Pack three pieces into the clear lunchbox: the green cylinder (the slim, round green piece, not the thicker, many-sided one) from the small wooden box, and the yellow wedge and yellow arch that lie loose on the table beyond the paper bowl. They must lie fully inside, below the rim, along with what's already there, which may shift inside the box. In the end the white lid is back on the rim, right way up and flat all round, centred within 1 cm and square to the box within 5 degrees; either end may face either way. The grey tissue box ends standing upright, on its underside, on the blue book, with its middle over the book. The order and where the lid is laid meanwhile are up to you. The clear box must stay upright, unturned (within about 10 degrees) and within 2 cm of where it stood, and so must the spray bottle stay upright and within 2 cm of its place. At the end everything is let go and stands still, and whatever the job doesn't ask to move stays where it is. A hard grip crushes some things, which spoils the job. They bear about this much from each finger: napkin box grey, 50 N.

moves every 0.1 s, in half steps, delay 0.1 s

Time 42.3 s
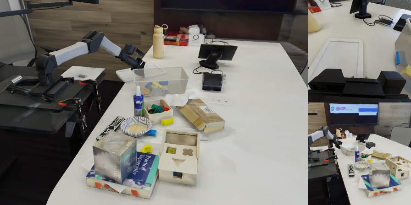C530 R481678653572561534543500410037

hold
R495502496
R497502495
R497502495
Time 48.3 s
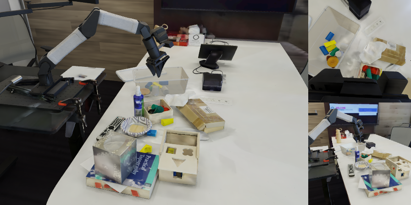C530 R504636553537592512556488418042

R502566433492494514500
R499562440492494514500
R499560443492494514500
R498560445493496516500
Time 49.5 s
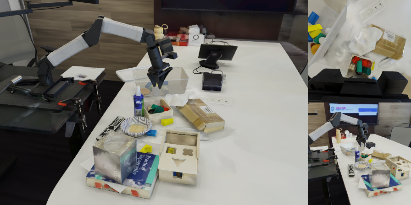C530 R504642534528596506561487422042

R495550475496500509500
R494548482498500508500
R493548488498500508500
R494548490498500508500
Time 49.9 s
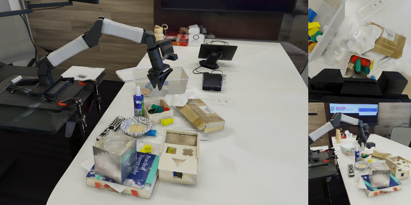C530 R504643532528596506561487422042

R492548491498502508500
R494548490498502508500
R492544491498502508500
R496532493500502507500
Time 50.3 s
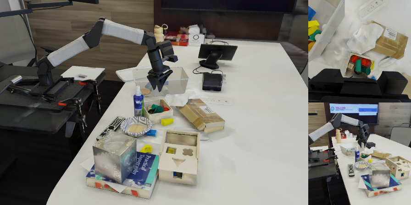C530 R503647532525597505562489422042

R500510496
R506492499
R505486501
R504490502
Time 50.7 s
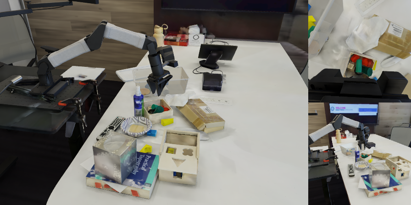C530 R503650531524597505561489422042

R498496501
hold
hold
hold
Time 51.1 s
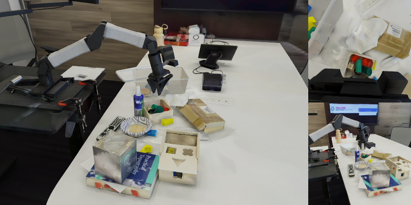C530 R503649531524597505561489422042

hold
R500520500496498498500
R502544499492496495500
R493570497491494496500
R482574497489492502500
R482558497489492502500
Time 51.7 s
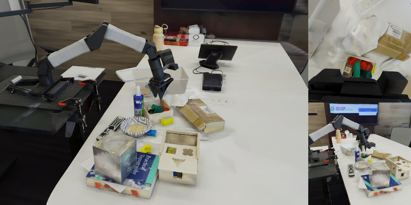C530 R505656530528596504561485422042

R487548498489494502500
R485548502490494503500
R484542505493494504500
R478550506495494508500
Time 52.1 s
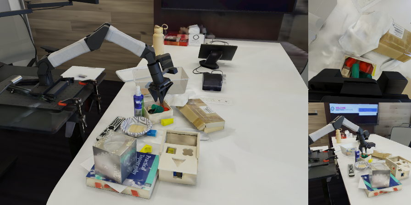C530 R506660529531595501562481424042

R475556508496496509500
R476558510496496509500
R475552508496496509500
R475550508496496509500
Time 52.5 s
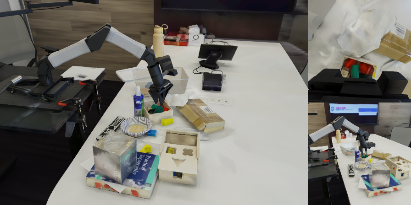C530 R506664528531595501563480425042

R477548509495496508500
R477550509495496508500
R473554509496496509500
R471550510497496511500
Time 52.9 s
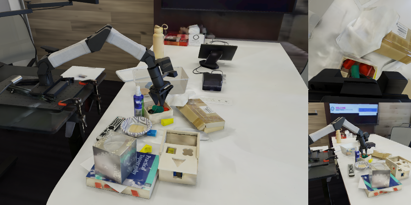C530 R507665528532595501563479425042

R471544510497498511500
R473542509496498509500
R475540508496498509500
R475538508496498509500
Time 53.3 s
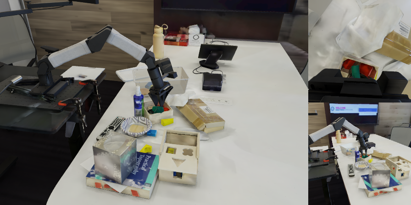C530 R507666528531595501563480425042

R476538510496496509500
R475536508498498508500
R482524506499498505500
R497504502
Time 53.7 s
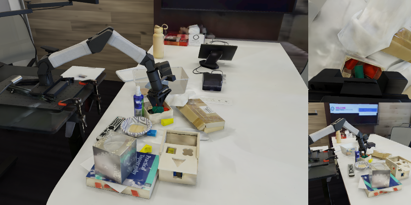C530 R503671529527596500564482426042

R507490500
R510488501
R510488501
R507488500
R507488500
R507488500
R507490500
R507490500
R505490501
R505490501
R505490501
R505490501
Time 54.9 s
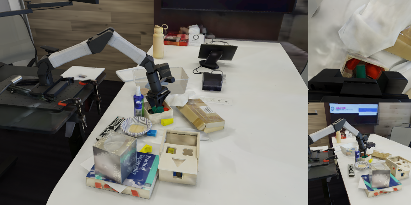C530 R502672529527596500565482426042

R505490501
R505490501
R505490501
R505492501
R505492501501500497460
R505492501501500497460
R504492500501500497473
R503492501500500500474
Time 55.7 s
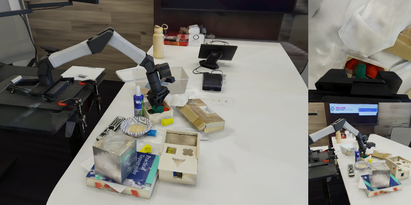C530 R503672529527596500565482426027

R503492501500500500474
R503496501500500500474
hold
hold
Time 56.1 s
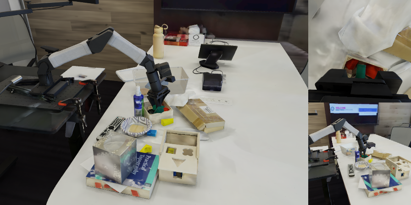C530 R503672529528596500565481426027

hold
hold
hold
hold
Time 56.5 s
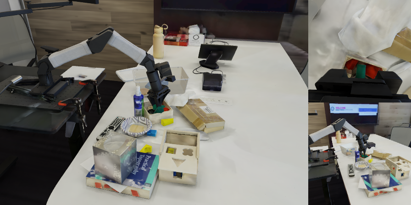C530 R503671529528596500565481426027

hold
R507480503500500496490
R513458506502500492490
R522428510501498486490
R529406513501498483490
R524406528505500481490
R517420541509502483490
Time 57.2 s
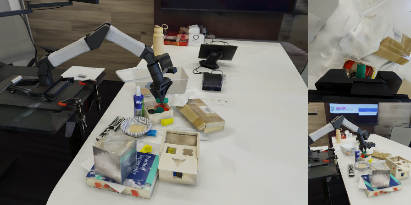C530 R509659531536593501563476426027

R506450561513504487490
R498476575517508490490
R490492585521512492490
R483508561518510499490
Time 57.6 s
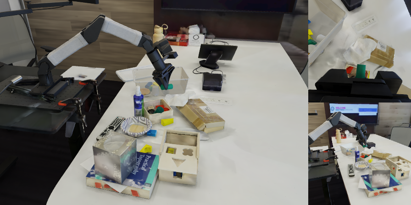C530 R514645542549587505559471424027

R485502560520512498490
R490492562520512495490
R494482571523514491490
R491488563520510495490
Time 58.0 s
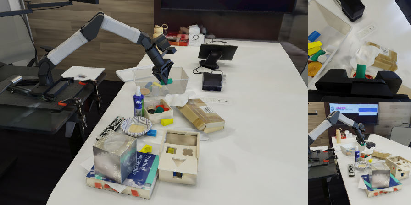C530 R515642552554584510554475420027

R489490567520510495490
R490494569520512495490
R491494575522514494490
R488500558519512496490
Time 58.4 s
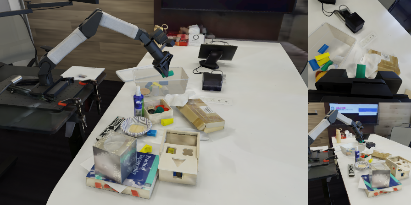C530 R516638563560579515550478416027

R487502561519512496490
R488504565520514495490
R488504574521514492490
R484510556515512498490
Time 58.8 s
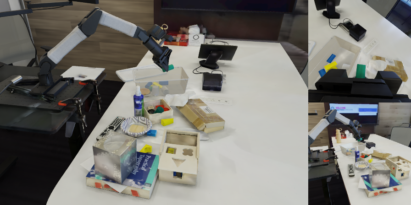C530 R517635575566572521546483413027

R481516558515514498490
R486518559516516493490
R489520567518518491490
R481526551513514499490
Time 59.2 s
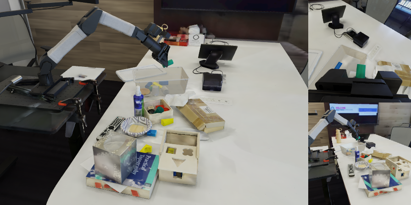C530 R517633588572565525542488410027

R482532552515514498490
R488542554516516495490
R487552561516518495490
R480566545511514503490
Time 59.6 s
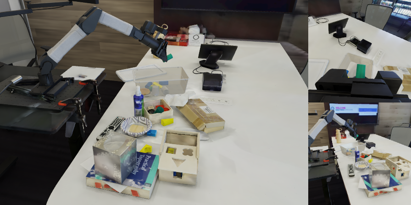C530 R518628600578555529538494408027

R483602538507512508490
R495632531505514509490
R498642515502514511490
R501648506500510512490
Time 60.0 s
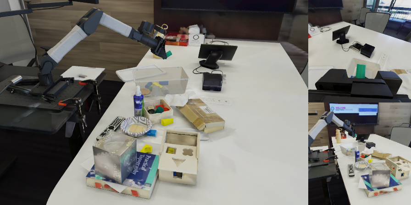C530 R517631610582549530535499406027

R510638501500508507490
R513610499500506504490
R512616493500506507490
R515624491498506508490
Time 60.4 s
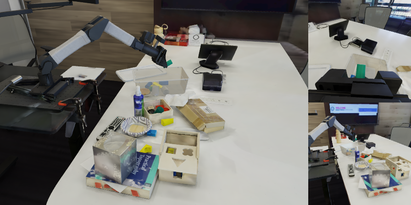C530 R519645612582550529533500406027

R513616490498506508490
R509620483498506508490
R505616481498506508490
R503598482497504507490
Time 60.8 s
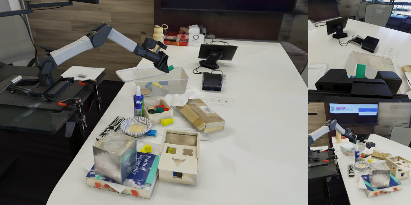C530 R521654614582550529533500406027

R500592481497504507490
R503588482497504507490
R503588482497504507490
R501590478498504508490
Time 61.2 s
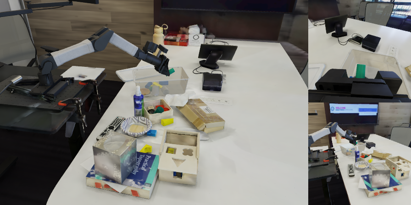C530 R523659615582549529533500406027

R495594475496504509490
R493588472494504510490
R493586472494504510490
R495584473496504509490
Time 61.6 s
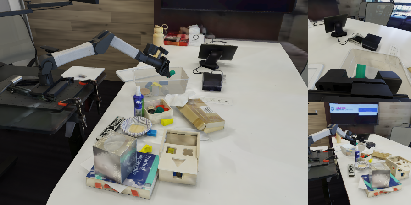C530 R524662615582549529533500406027

R495586473496504509490
R494590471494504510490
R492586470495504512490
R489582469495504512490
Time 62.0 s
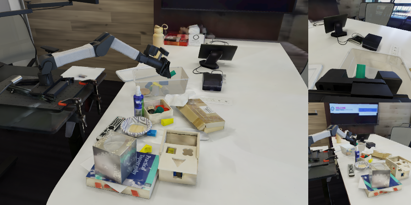C530 R525663616583548529533501406027

R489574469494504510490
R492572470496504509490
R492572470496504509490
R492572470496504509490
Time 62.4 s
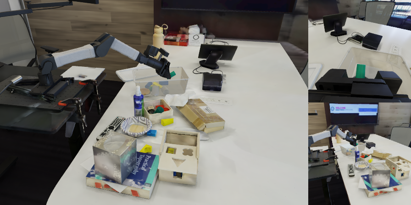C530 R525665616582549529533500406027

R491566473496504509490
R492544479497504507490
R498516492
R501494502
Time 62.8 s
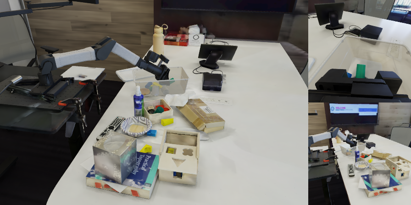C530 R523674612580553527532499405027

R500492504
R500492504
R502492503
R501492502
R502492503
R502492503
R502492503
R501492502
R501494502
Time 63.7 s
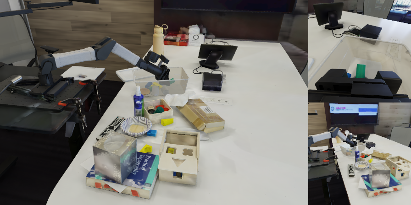C530 R523674611581553526531500405027

R501494502
R501494502
R503494501
R503494501
R503494501
R501494502
R501494502502498499516
R501494502502500499516
R501496502500498500515
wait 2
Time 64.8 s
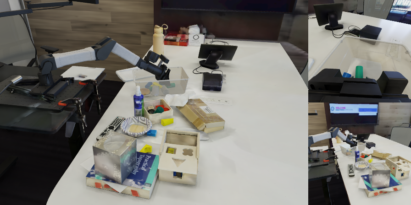C530 R524674611581553526531500405041

R499496503
hold
R499496503
hold
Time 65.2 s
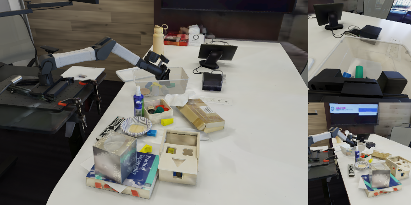C530 R523674611581553526531500405041

R501496502
R503496501
R501494502
R501494502
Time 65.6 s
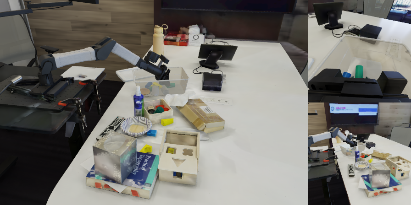C530 R523674611581553526531500405041

R501494502
R503494501
R503494501
R501494502
R501494502
R501496502
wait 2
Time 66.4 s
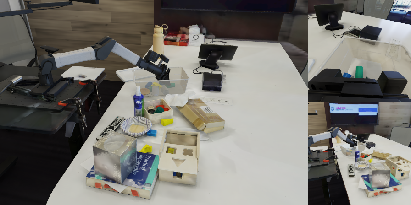C530 R524673611581553526531500405041

R499504498
R499504498
R499504498
R497506499
R497504499
R499506498
R499506498
R497506499
R497506499
R499506498
R499506498
R497504499
R497504499
R504482502502500499500
R509458504502502496500
R515426510505500492500
R523396514507500489500
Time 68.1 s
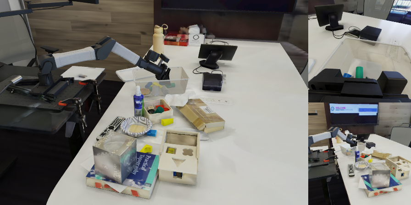C530 R524671612581552527531500405041

R507376508507502491500
R484374500502500496500
R456376489499502503500
R440378485497502507500
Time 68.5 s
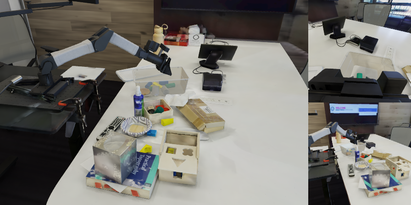C530 R524653612583549527531501405041

R439406471493498509500
R445432458492496510500
R449460446488494512500
R458492430485492514500
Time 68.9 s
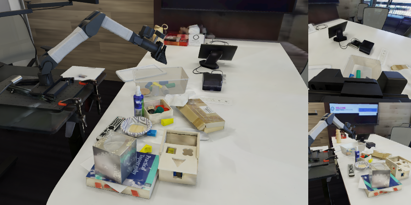C530 R516635607581552527532499405041

R469506413483490515500
R479512398482490513500
R487508419487492510500
R487504427486490508500
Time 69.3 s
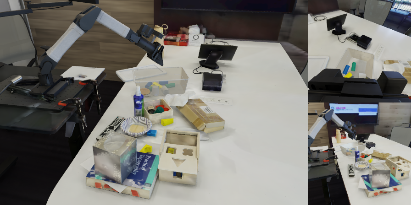C530 R511635595576560526536494407041

R481502430487486510500
R476502421486484511500
R486500434488488507500
R492500428486490508500
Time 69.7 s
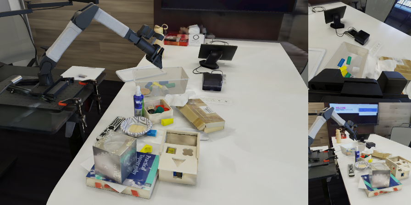C530 R509635583571565526541491409041

R490502425486488511500
R489502416486486511500
R496498430490488506500
R499496428488488507500
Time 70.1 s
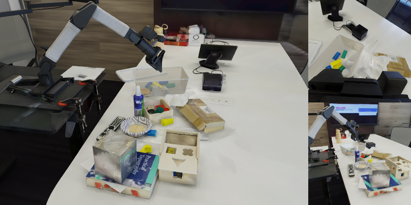C530 R508634569566571524547487413041

R498498427486486508500
R503496419485486509500
R515484435489488502500
R526478434490488499500
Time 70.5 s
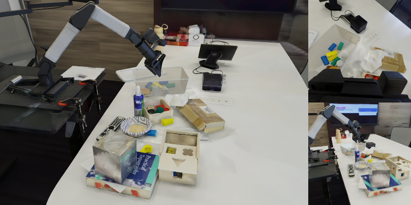C530 R506636559559578522552485416041

R525480432488486503500
R523486421487486505500
R524498435489488502500
R517516431487488505500
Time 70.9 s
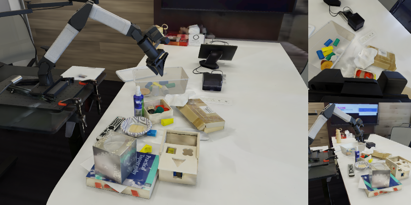C530 R509630548557580521556481420041

R505530427485486514500
R508534419483486515500
R510534431487490510500
R507534426487490510500
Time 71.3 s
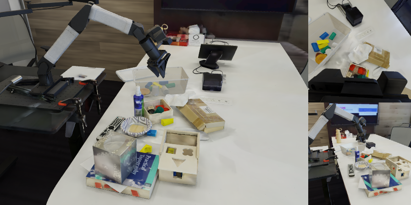C530 R509628536552583519562478424041

R500536426487488513500
R498536415485486514500
R500536430488488512500
R497536428487488513500
